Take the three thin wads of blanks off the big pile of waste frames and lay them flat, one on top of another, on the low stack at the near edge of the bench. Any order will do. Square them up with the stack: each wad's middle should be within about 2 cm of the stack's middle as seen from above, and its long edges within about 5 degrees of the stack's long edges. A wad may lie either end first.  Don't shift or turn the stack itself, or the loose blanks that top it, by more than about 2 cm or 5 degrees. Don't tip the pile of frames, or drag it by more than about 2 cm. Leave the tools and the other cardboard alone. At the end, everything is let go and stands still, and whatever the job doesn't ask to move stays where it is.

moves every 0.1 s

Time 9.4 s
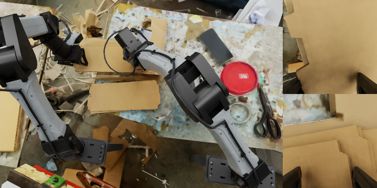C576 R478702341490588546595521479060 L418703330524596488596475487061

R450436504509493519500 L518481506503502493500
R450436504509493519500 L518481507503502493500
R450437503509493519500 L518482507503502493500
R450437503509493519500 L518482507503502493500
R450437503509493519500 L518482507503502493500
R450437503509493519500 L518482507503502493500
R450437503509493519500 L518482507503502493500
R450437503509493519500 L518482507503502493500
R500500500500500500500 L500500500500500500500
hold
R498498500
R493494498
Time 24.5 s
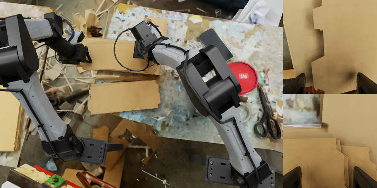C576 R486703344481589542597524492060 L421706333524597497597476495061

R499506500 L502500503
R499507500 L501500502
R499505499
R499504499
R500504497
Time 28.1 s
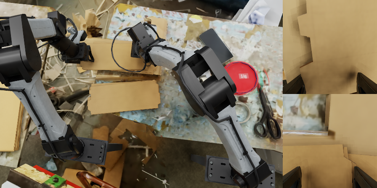C576 R483704347483587547597524492060 L424706334523597498597477496061

R465493493501495509500 L514498497500501495500
R465493493501495509500 L514498497500501495500
R465493493501495510500 L513498497500501495500
R465493493501495510500 L513497497500501495500
R462483495501495510500 L516492497500501495500
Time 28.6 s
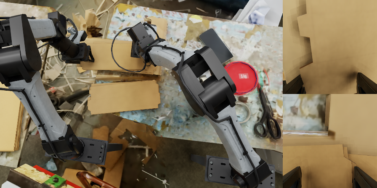C576 R483704347483587547597523492060 L424706334523597498597477496061

R459473497502494511500 L519487497500501494500
R460464499502494512500 L519482496500501494500
R460454501503494513500 L518477496499501493500
R461445503504493513500 L518473497499502493500
R461436505505493515500 L517469500501502492500
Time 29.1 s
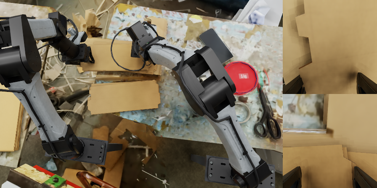C576 R484704346484588544597522491060 L425705332523597496597477496061

R460437506506493515500 L516472503502502493500
R459437508507493516500 L515475506503501493500
R459437508508494515500 L515480507503501493500
R459437509509494516500 L514482507503501493500
R458437510510494516500 L514482508504501493500
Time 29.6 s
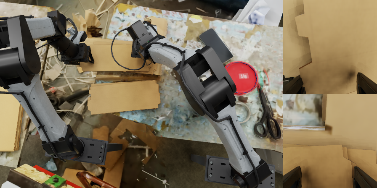C576 R484704345484590541597521491060 L425702331523597494597476497061

R458437510510494516500 L514482508504501493500
R459439510510494515500 L514483508504501493500
R459441510510494515500 L514485508504501493500
R459442510509494515500 L514486508504501493500
R459442510510494515500 L514487508504501493500
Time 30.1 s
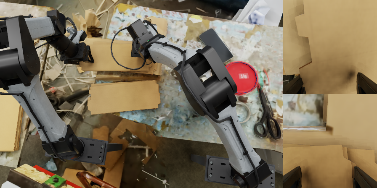C576 R484703345484590541597521491060 L425701331523597495597476497061

R462437498510493515500 L516480495504500493500
R462437498510493516500 L517480495504500493500
R462439499510494515500 L516482496504500493500
R462438493510493515500 L517481489504500493500
R462445492509493515500 L517487488502500493500
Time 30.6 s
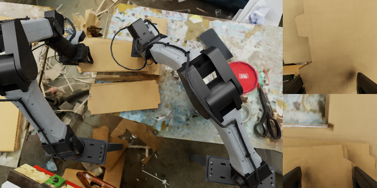C576 R485699343483589542597522492060 L426698329523597497597477497061

R465446480509492515500 L519486476502499493500
R466447475510492515500 L520486473504499493500
R467449469509492515500 L521486466504498493500
R467452469510492516500 L521489466505498494500
R466455472511493517500 L520492470507498494500
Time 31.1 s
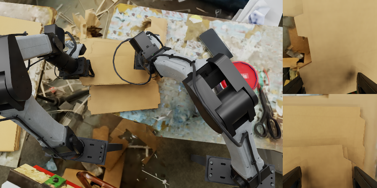C576 R487696330482590540598522495060 L429695313524597495597476500061

R467459471511493517500 L521495469507498494500
R464458483511494517500 L517496483507498494500
R463461486511494517500 L516499485507498494500
R462462489512494518500 L516502487507498494500
R464464485512494518500 L517504482507498493500
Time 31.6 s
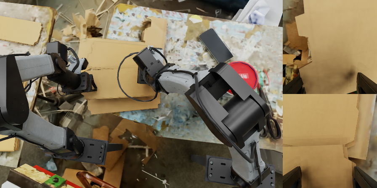C576 R489698316481590538598522498060 L432696299523597497597477503061

R463463488512494517500 L516502485506499493500
R461463496512495518500 L514503493507499493500
R461463503512496518500 L513504500508499493500
R460464506512496518500 L513505502507499493500
R460463507512496518500 L513504505507499493500
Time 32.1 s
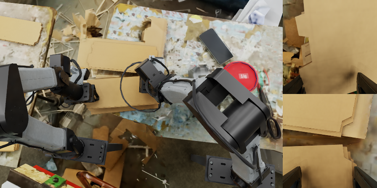C576 R491702309479590538598522500060 L433700290523597498597477504061

R460464507512496518500 L513503506507500493500
R460465506511495518500 L513503504506500493500
R460466506510495517500 L513503503505500493500
R460467506510495517500 L512503502505499493500
R459466506510495517500 L512502504505500493500
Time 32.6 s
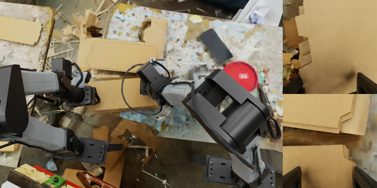C576 R491703308479590539597523501060 L434701289523597500597477505061

R459466506510495517500 L512501505504500493500
R459465508509495517500 L511499507504500493500
R459464508509495517500 L511499507504501493500
R459464508509495517500 L511499507504501493500
R459464508509495517500 L511499507504500493500
R459465507509495517500 L511499507504500493500
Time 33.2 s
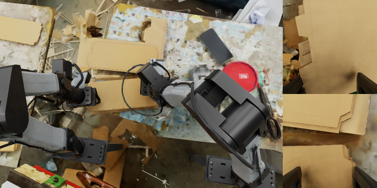C576 R491703307479589540597523501060 L434702288523597501597477505061

R459465507509495517500 L511499506503500493500
R459465507508495517500 L511498506503501493500
R461471506508495515500 L511502506503501493500
R464477504507496514500 L510506505502500494500
R467482502506496513500 L509509505502500494500
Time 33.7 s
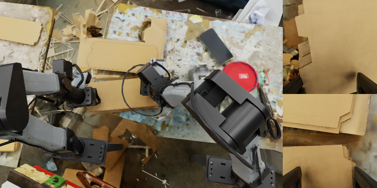C576 R491703308479589541597523501060 L434703288523597500597477505061

R470486501506496512500 L508509506502500495500
R471489500505496511500 L506508506503500495500
R473490499505496510500 L506506506503500496500
R474489500505496510500 L505505507504500496500
R475490500505497509500 L505505507504500496500
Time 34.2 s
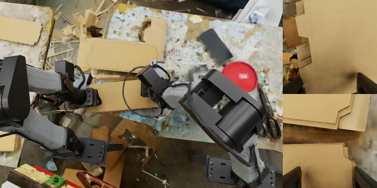C576 R491706307479589540597523501060 L434706288523597499597477506061

R476491500505497509500 L504506507503500496500
R477492500504497508500 L504506507503500497500
R477490501504497508500 L504505507503500497500
R477487503505498509500 L504502508504500497500
R477486503505498509500 L504501507504500497500
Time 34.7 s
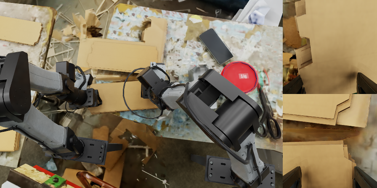C576 R492708306479589540598522502060 L434708288523597499597477506061

R477486503505498509500 L504501507503500497500
R477486502504497509500 L504501506503500497500
R477486502504497509500 L504501506503500497500
R477486502504497509500 L504500506503500497500
R477486502504497509500 L504500505503500497500
R477486502504497509500 L504500505503500496500
R490488502503498507500 L501500503502500497500
R503491502502498505500 L498500502502500497500
R513493502502498504500 L493500501502500498500
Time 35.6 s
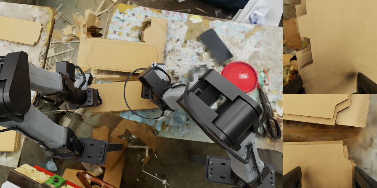C576 R492708305477589540597524502060 L434708288524597500597476505061

R522494502501498502500 L487499500
R523492504502499500500 L480499499
R521488509503500499500 L474500498500500503500
R518480510504502497500 L477490502499502504500
R514473509504503497500 L481479508499504504500
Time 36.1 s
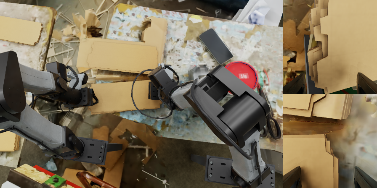C576 R498710304475590536597526503060 L430706290527596501596473505061

R510462514504505497500 L483470523499506504500
R509455520505506498500 L484465535499506504500
R506453530504508497500 L486468547497506504500
R503452539504510497500 L489472552495507504500
R501455544504511497500 L493480554493508503500
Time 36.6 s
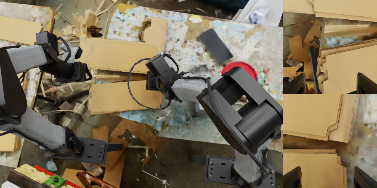C576 R496699310475589537596527500060 L427693311526596506596474497061

R503459543503512496500 L493487553492507503500
R505467540502512495500 L493491548492506503500
R506475538501512494500 L492493546492506504500
R509487529500511494500 L492496535493505504500
R512495522498510493500 L491499527493505504500
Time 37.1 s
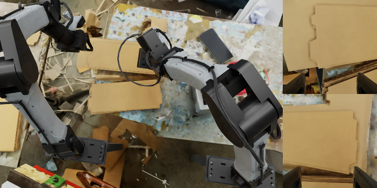C576 R490686327476587543595530493060 L429686338527596503596474489061

R515498513498509493500 L489503508493503504500
R515497509500507494500 L488505498494502504500
R515496506501506494500 L488507490494501504500
R515496506502506495500 L488507492496501504500
R514495507503506495500 L487507495497501504500
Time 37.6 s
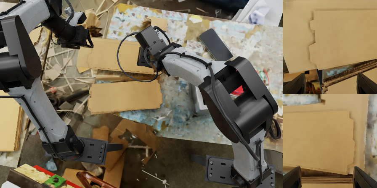C576 R491687328479589540596527490060 L429685341527596499595473487061

R513494508503505496500 L487507496497501504500
R512494507503504496500 L487506497498500504500
R508494506503503497500 L490504499499500504500
R504494504502502499500 L493501500
R500494503 L495500501
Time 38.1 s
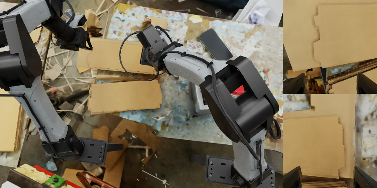C576 R494687330485590542596522486060 L427687340524597496596476486061

R498494502 L497499501
R497494502 L499499501
R498494501
R498495501
R498496500 L501499502
R498496500
R499496500
R499496501
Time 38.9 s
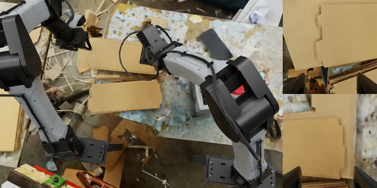C576 R494686330485589542596523485060 L427687340523597496596476487061

R499497500
R499498500
hold
hold
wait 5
R499507505 L502506498
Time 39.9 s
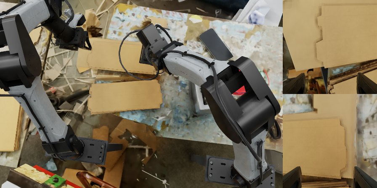C576 R494685330485589543596524486060 L427687340523597496596477486061

R499513511 L504513496
R499525519 L506526493
R500539522 L507535488
R501545514498499497500 L507532489
R502547508497498497500 L507531491
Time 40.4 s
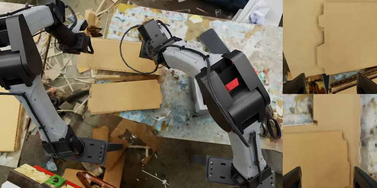C576 R494690337484588544595525484060 L427695339523597498596477487061

R500540506498498498500 L507528494
R498534509 L507527493
R499532509 L507526492
R500530506 L506522491497500499500
R500529503499498498500 L506519492497500499500
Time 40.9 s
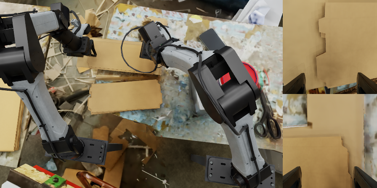C576 R493697340484588544595526484060 L428701339523597499596477487061

R501529501499498498500 L505517491
R501529499499498498500 L505516491497501499500
R502529499499498497500 L505517489497501499500
R502530499498498497500 L506517489496501499500
R502529498498499497500 L506516489496501499500
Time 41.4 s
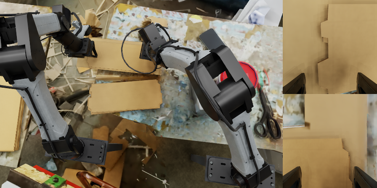C576 R493700341483588544595526485060 L428704339523597499596477487061

R502526498498499497500 L506513489496501499500
R503522498498499498500 L505510490497501499500
R503520498 L505509490497501499500
R503520498 L505509490497501499500
R503520497499499498500 L505509489497500499500
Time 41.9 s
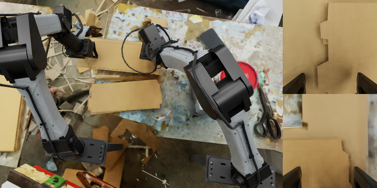C576 R493702341484588544595526484060 L428706339523597499596477486061

R503519496498499498500 L504508490497500499500
R502512497 L503505493
R501505498 L503504494
R501504499 L503504494
R501504499 L502503494
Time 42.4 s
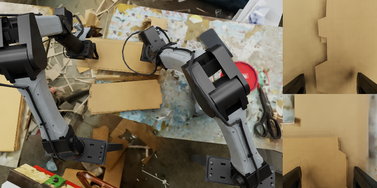C576 R493705341484589543596524485060 L428707338523597499596477486061

R501503499 L502503494
R501503499 L502503494
R501503499 L502502494
R501502499 L502502494
R501502499 L502502494
R501502499 L502502494
R501502499 L502502494
R501502499 L502502494497500499500
R501501499 L502502494
L502502494
L502502494
L502502494
L502502494
L502502494
R501501499 L502502494
R492501500501499501500 L509501494497500499500
R483501500502499503500 L515500493497501498500
R476500501503499504500 L520500493497501497500
R472499503505499505500 L524499492498501496500
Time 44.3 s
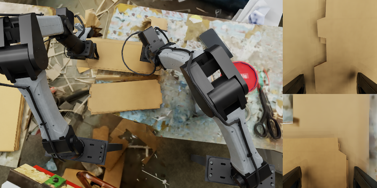C576 R493706341486589544596522485060 L429707338521598499597479487061

R468498503505499507500 L527498492498501495500
R468498502504498509500 L527498492498502493500
R465496502504497510500 L528497492498502492500
R463495501504496511500 L528498492498502492500
R461494501504496512500 L529497492498502491500
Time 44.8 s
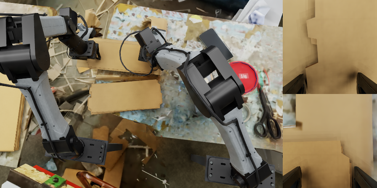C576 R492706342489588546596521484060 L431707338519598499597481488061

R459493500504496512500 L529497492498503491500
R457492500504495513500 L529497492498503491500
R456492499504495513500 L530497492498503491500
R457491499503494514500 L529496493498503491500
R457491499503494514500 L529496493498503490500
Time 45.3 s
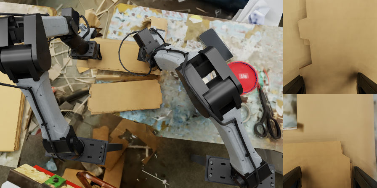C576 R492706343490588547596520483060 L432707338518598499598482488061

R457491499503494514500 L529496492498503490500
R457491499503494514500 L529495493498503489500
R457491498503494514500 L529495493498503489500
R457491498503494514500 L529495493498503489500
R457491499503494515500 L529495493498503489500
R457491498503494515500 L529495493498503489500
R457481501504494515500 L529490492498503489500
R458471503504493516500 L529485491497503489500
R458462505504493516500 L528481491497503488500
R458453507505493517500 L528476490497503488500
R459444509505493517500 L528471490496503488500
R460435511506493518500 L528467490496503488500
R460436511507493517500 L528469492497503488500
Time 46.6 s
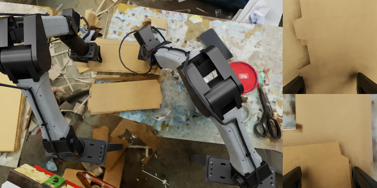C576 R493705343490589545596520482060 L433706333519598492597480489061

R458437511508493517500 L526470503502502488500
R455439511509492517500 L523471510506502489500
R453441511510492518500 L521472514507502489500
R453441511510492518500 L521472515508502490500
R453441512510492518500 L521472516508502490500
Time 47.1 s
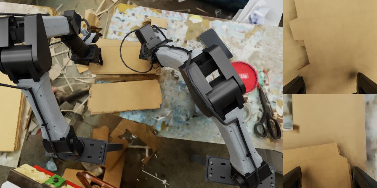C576 R493705343491589544596519481060 L434706331520597488597479490061

R453441511510492518500 L521472517508502490500
R453441511510492518500 L521472517508502490500
R453441512510492518500 L521472517508502490500
R453441511510493518500 L521472518509502490500
R453441512510493518500 L521472518509502490500
R453441512510493518500 L521473518509502490500
R453440512510492518500 L521473518509502490500
R500500500500500500500 L500500500500500500500
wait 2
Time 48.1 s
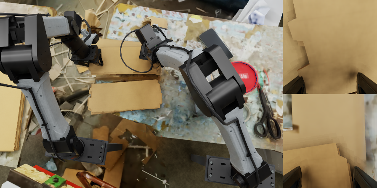C576 R494705343491590544596519481060 L434706330520597487597479490061

R498498500 L501498503
R497498500 L500498504
R497498500 L500498504
R490489501502495504500 L504492505505498497500
R482479502503490508500 L509487507508495495500
R474470503505485511500 L513481509512493493500
R468461504506482515500 L517475511514491490500
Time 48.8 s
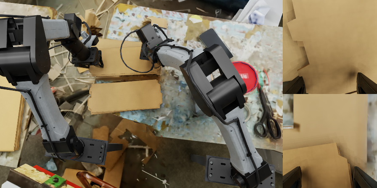C576 R494705343488590542597519486060 L434706327521597489597479493061

R467456492506484515500 L516472503513493491500
R466450481506487514500 L513469496513495491500
R464451469506489514500 L511471486512496492500
R462454464506489513500 L509475480511496493500
R462460467506490513500 L508479485510497493500
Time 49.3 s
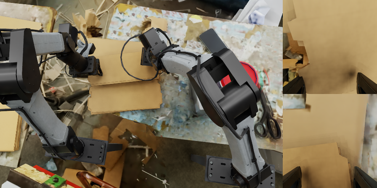C576 R493699333483589542598521494060 L435700314522597493597477499061

R462464466506491514500 L508482485510497493500
R462465465506492514500 L508484484511497493500
R462465465506493514500 L508485483511497493500
R461467466506493515500 L507488485511498493500
R462470471507494516500 L507492490511498493500
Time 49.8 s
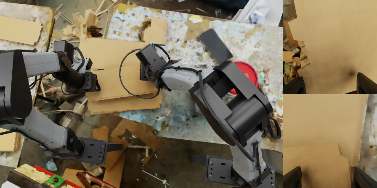C576 R492697318482590540598521499060 L435698298523597493597478504061

R462472475506494516500 L508494493511499493500
R462472480506495516500 L508494498511499493500
R462473487507495516500 L508496505512499494500
R463473491507495517500 L508498510512499494500
R463474493506495517500 L508499513511500494500
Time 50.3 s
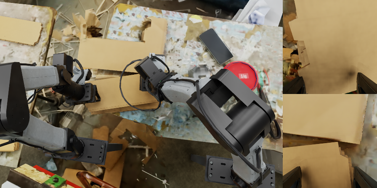C576 R491699310481590540598520500060 L434699289523597494597478505061

R462474495506495517500 L507498515511500494500
R462473496506495517500 L507498515511499494500
R462474495506495517500 L507499514511499493500
R462475494506495517500 L507499513510499493500
R462475496506495517500 L507498515510500494500
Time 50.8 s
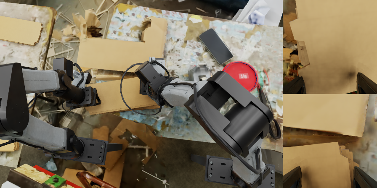C576 R491701308481589541598521501060 L434701287523597495597478506061

R463473498506495517500 L508496517510500494500
R463472500505495516500 L508495518510501493500
R463472500505495516500 L508495518510501493500
R463472500505495516500 L508495517509501493500
R463472500505495516500 L508494516509501493500
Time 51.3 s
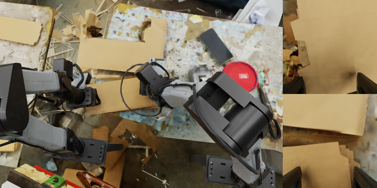C576 R491701307480589542598521501060 L434702287523597496597478506061

R463472500505495516500 L509494516509501493500
R463472500505495516500 L509494516509501493500
R464472500504495516500 L509494516509501493500
R466479498504495515500 L508498517508501494500
R469486496503496513500 L508501517508501494500
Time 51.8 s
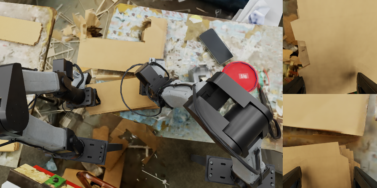C576 R491701308480589542598521501060 L434702287523597497597478506061

R472491493503496512500 L506504518507502495500
R475495491502496511500 L505504518507502495500
R477498490501497510500 L504503519507502496500
R478499492501497510500 L503501522508502496500
R479499493501497510500 L503500523508502496500
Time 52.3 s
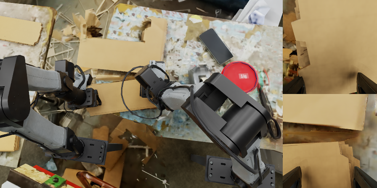C576 R491703306481589542598521500060 L434705287523597495597478506061

R480500493501497509500 L503500523509501496500
R481500493501497508500 L502500522509501497500
R481501493501497508500 L502500521508501497500
R482501493500497508500 L502500520507501497500
R482498494501497508500 L502499520508501497500
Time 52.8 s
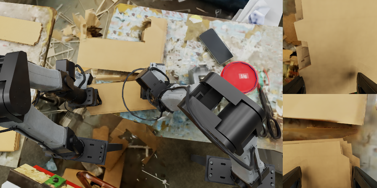C576 R492706305481589542598521500060 L434707288523597495597478506061

R482496495501498508500 L502498520508501497500
R482494495501498508500 L502497519508501497500
R481494496501497508500 L502497518507501497500
R481494496501497508500 L502497518507501497500
R481494496501497508500 L502497518507501497500
R481494496501497508500 L502497517507501497500
R481494496501497508500 L502497517507501497500
R495495496500497506500 L499497512507500497500
R509496496499498504500 L496497508507500498500
